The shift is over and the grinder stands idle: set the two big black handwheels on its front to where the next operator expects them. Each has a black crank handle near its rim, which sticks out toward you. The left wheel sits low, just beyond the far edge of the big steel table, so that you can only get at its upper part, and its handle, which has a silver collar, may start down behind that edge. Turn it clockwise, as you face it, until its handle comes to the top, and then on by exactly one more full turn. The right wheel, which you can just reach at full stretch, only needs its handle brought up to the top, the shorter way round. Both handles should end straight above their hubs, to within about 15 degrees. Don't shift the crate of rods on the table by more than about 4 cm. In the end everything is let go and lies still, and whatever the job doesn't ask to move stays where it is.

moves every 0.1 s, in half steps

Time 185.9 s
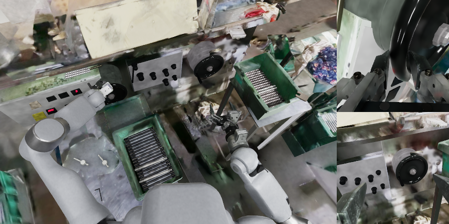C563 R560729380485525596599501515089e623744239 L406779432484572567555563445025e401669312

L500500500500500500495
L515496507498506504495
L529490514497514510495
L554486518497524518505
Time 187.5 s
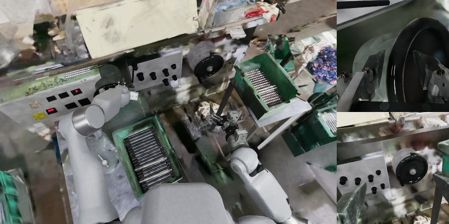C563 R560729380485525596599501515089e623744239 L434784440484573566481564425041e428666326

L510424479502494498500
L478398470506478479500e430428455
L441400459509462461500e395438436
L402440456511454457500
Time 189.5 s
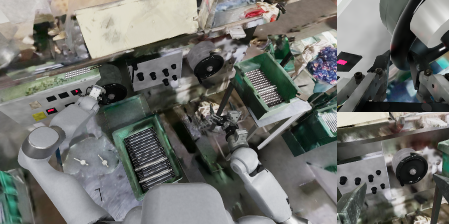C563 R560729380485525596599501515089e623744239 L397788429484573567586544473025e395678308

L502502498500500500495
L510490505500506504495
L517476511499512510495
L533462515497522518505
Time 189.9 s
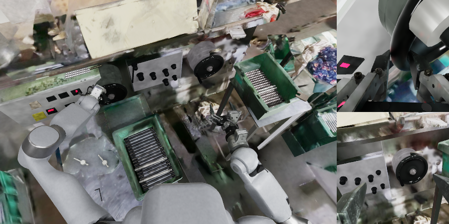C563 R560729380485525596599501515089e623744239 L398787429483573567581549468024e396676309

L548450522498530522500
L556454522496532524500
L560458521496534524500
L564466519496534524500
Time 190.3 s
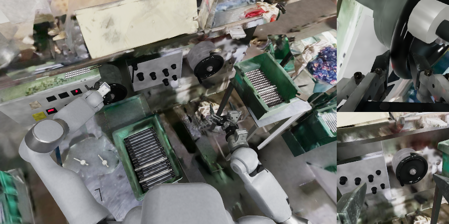C563 R560729380485525596599501515089e623744239 L404780432483572567561561449025e401669312

L566470517494534525500
L566478517494534527500
L563486515494534527500
L567494515492534525500
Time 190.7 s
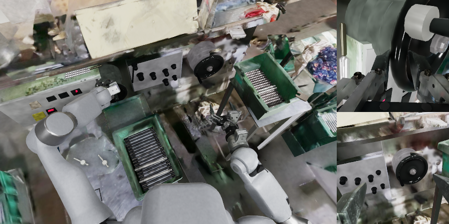C563 R560729380485525596599501515089e623744239 L414777435484572567533568435025e410664317

L571500514492532525500
L573512514492532525500
L573522512492534525500
L569532513492534525500
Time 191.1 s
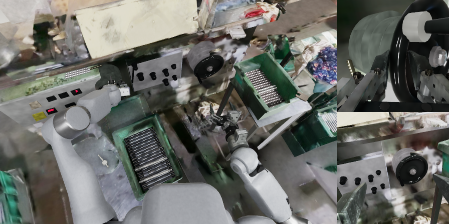C563 R560729380485525596599501515089e623744239 L425779438484572567503568427026e421663322

L565542511492532525500
L549540506492526521505
L534536503493520517500
L516520503497510508517
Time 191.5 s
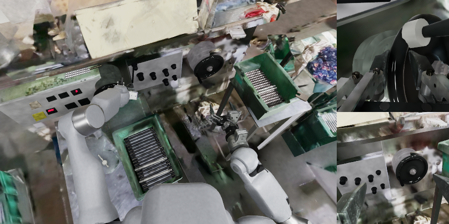C563 R560729380485525596599501515089e623744239 L433784440484573566482564425028e430665326

L504508502498504504517
L501462492502498500513e479474488
L511422483504494498505e470442476
L480396474508476477500
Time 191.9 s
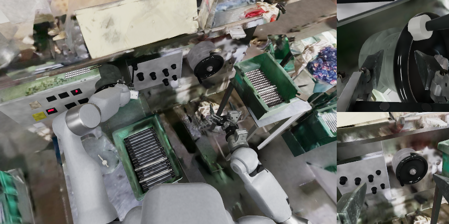C563 R560729380485525596599501515089e623744239 L434776437483573567487565425043e425661323

L445396460511460461500
L400434456511454457500
L401468462511456457500
L389506461510448451500
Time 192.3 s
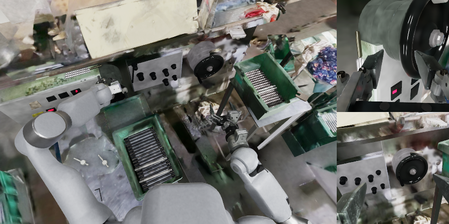C563 R560729380485525596599501515089e623744239 L414765429484573567533568434043e405656311

L391522463514440445500
L406566473516436443500e435566463
L423600484514438443500e461584485
L459606509507458463500
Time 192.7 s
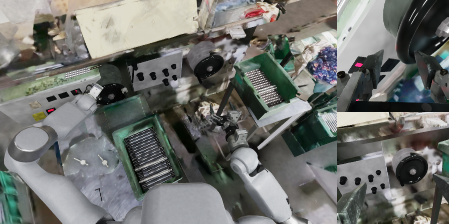C563 R560729380485525596599501515089e623744239 L397780424485573567580549465043e392669304

L483594535504474480500
L507548532503490492495
L493512509502496500495
L488494503502498500490
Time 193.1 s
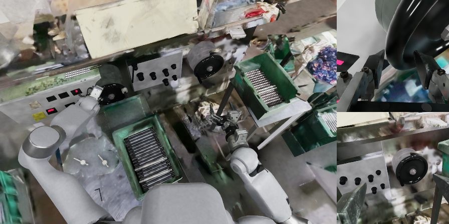C563 R560729380485525596599501515089e623744239 L397789428484573567586544472039e395678309

L494496502502498500490
L496496502500498500490
L496498502500500500490
L498498502500500500490
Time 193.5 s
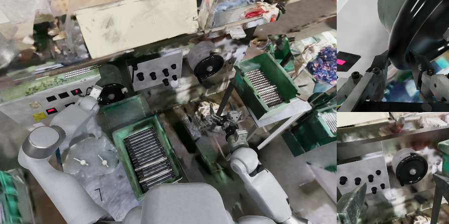C563 R560729380485525596599501515089e623744239 L397789429484573567586544473026e395678308

L500498500500500500490
L502500500500500500490
L502500500500500500495
L508488505500506506495
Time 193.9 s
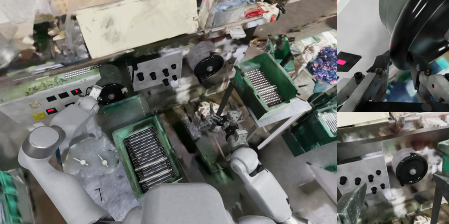C563 R560729380485525596599501515089e623744239 L397789429484573567585545472025e396677309

L517476513499512510495
L534462519497522518505
L548450524498530522500
L556450524498532524500
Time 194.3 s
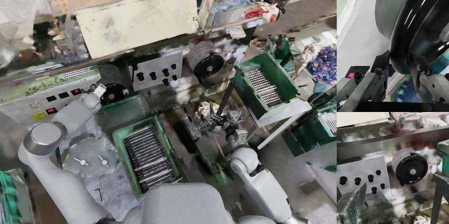C563 R560729380485525596599501515089e623744239 L401783430483572567572555458025e399672311

L558458522496532524500
L558468520494534525500
L558474518494534527500
L559480515494532527500
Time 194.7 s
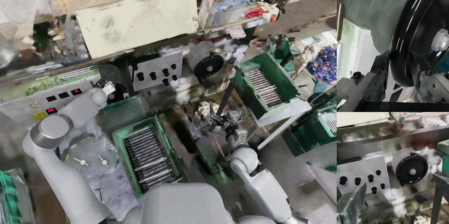C563 R560729380485525596599501515089e623744239 L410778434484572567548565441026e405666315

L559486513494532527500
L563494513494532525500
L500500500500500500505
L500500500500500500500
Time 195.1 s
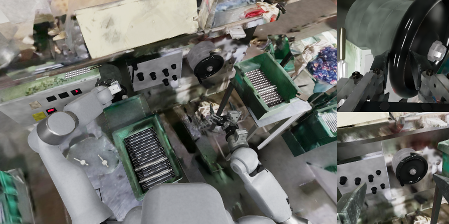C563 R560729380485525596599501515089e623744239 L415777435485572568539567437026e409665317

L478502496497510514500
L490500499499504508500
L492500497
L492500499
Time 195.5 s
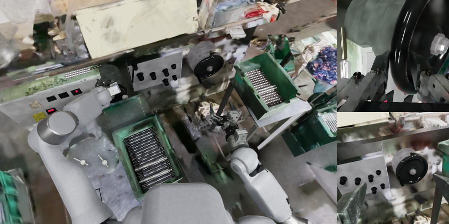C563 R560729380485525596599501515089e623744239 L414777435484572568534568436026e410664317

L492500499
L492500499
L508496499496506506500
L526492500493514513500
L551498506491522517500
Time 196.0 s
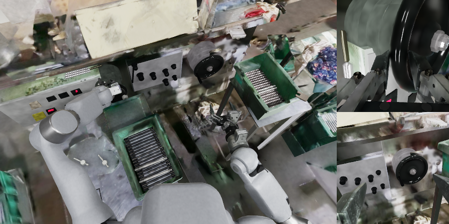C563 R560729380485525596599501515089e623744239 L415777435483573566525568432025e412663318

L573506512493526519500
L577518514493528519500
L569526511492528521500
L559534507492528521500
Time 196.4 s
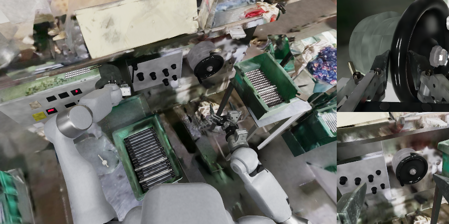C563 R560729380485525596599501515089e623744239 L426779438483573566501568426026e423663323

L555540506492528521500
L540540503493522517500
L528536500493518513500
L512522499497510508519
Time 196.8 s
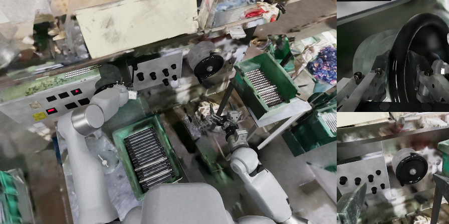C563 R560729380485525596599501515089e623744239 L433784440485573566483564425027e429665326

L498510498498504504519
L455472488505478484515e442488478
L418436480511454463505e398472454
L400446474512446453500
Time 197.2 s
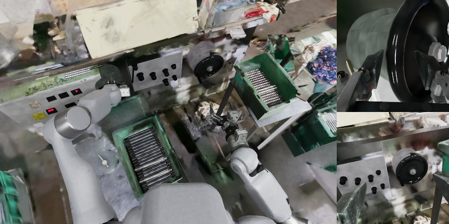C563 R560729380485525596599501515089e623744239 L420778437482573566510568427043e417664321

L413474469512450451500
L415510465514442445500
L415528469515434439500
L427562470515432437500
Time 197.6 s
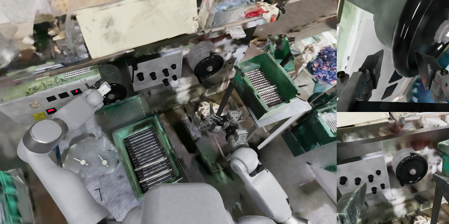C563 R560729380485525596599501515089e623744239 L402780430483573566566558453043e399670310

L434580479517432438500
L465552489509462465495
L488516495501492492495
L505492508502500500490
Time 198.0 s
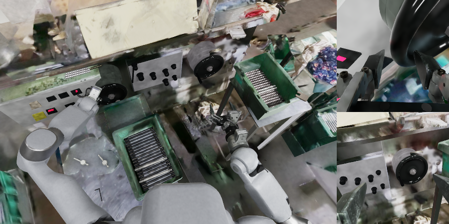C563 R560729380485525596599501515089e623744239 L396789427484573566586544473039e393680307

L500496504500500500490
L500498502500500500490
L500496504500500500490
L502496504500500500490
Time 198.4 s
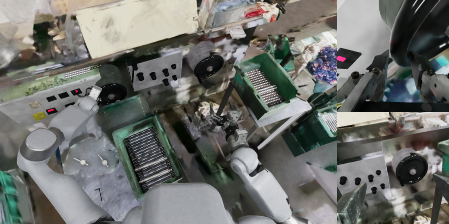C563 R560729380485525596599501515089e623744239 L396789427484573566586544473027e393680307

L500496502502500500490
L498496502502500500490
L498496502500500500495
L498496502500500500495
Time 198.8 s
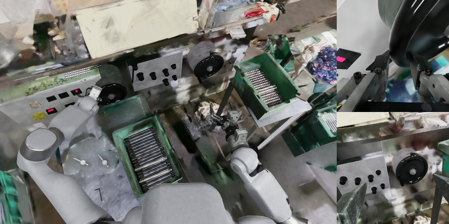C563 R560729380485525596599501515089e623744239 L396789427484573566586543473025e393679307

L498498502500500500495
L498498502502500500505
L498498502
L507486508500506506500
L513474515499512510500
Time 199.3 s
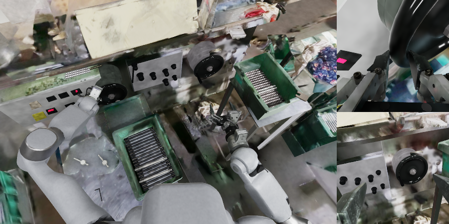C563 R560729380485525596599501515089e623744239 L397788428484573566584545470025e394678307

L530460520499522518500
L542450525498528524500
L550454522496530524500
L549464516496532524500
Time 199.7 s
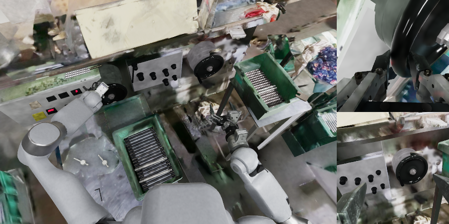C563 R560729380485525596599501515089e623744239 L403781431484573567567558453024e398672310

L551472514494532527500
L555476514494532527500
L559482515494534527500
L561488513494534525500
